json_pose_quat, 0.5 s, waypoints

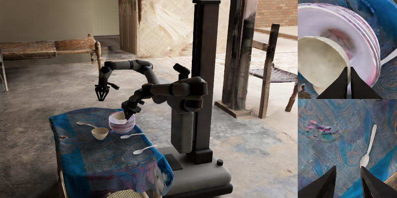R 505 -203 137, 20 30 -93, 49 79 36, 35. L 394 51 97, 23 -26 -94, -61 71 -35, 4. Base. Camera 784 1735 846, -28 -90 -34, -96 29 0
{"right": {"position": [0.505, -0.203, 0.137], "rotation": [0.056, 0.271, 0.945, 0.176], "gripper": 0.035}, "left": {"position": [0.394, 0.051, 0.097], "rotation": [0.065, -0.341, 0.924, -0.163], "gripper": 0.004}, "base": [0.000, 0.000, 0.000]}

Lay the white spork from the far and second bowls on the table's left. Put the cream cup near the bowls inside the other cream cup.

{"right": {"position": [0.518, -0.143, 0.129], "rotation": [0.045, 0.229, 0.957, 0.172], "gripper": 0.036}, "left": {"position": [0.394, 0.049, 0.097], "rotation": [0.065, -0.340, 0.924, -0.164], "gripper": 0.025}}
